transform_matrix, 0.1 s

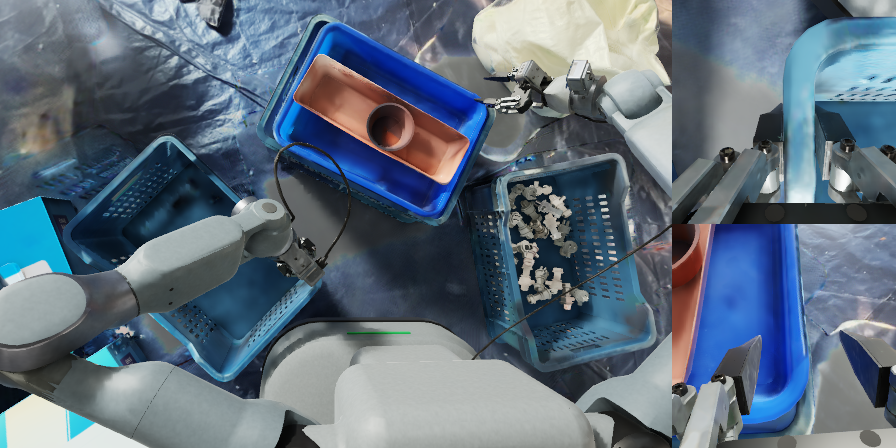R 619 -221 319, 27 60 -75, 91 -42 0, 55. L 202 175 243, -31 -31 -90, -72 69 2, 17. Camera 297 218 1253, 1 -11 -99, 0 -99 11
right matrix: 0.315 0.909 0.274 0.619 0.684 -0.418 0.598 -0.221 0.658 -0.001 -0.753 0.319; gripper: 0.055
left matrix: -0.615 -0.723 -0.314 0.202 -0.655 0.691 -0.307 0.175 0.439 0.017 -0.899 0.243; gripper: 0.017

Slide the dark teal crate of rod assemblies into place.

right matrix: 0.315 0.908 0.276 0.619 0.684 -0.419 0.597 -0.221 0.658 0.001 -0.753 0.319; gripper: 0.056
left matrix: -0.577 -0.765 -0.286 0.238 -0.687 0.644 -0.336 0.162 0.442 0.003 -0.897 0.246; gripper: 0.000
